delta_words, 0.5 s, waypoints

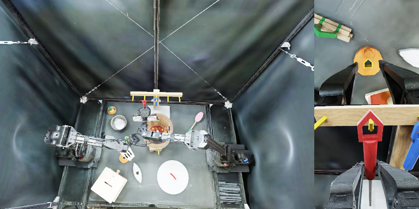R -72 1028 492, -6 19 98, 100 1 5, 17. L -194 1178 215, 6 100 4, 68 -1 -73, 34. Camera 1252, 1 90 44, 100 -1 0

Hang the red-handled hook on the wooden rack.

R right 1 away 15 tipright 1 close 17 L right 0 tipaway 0 close 1
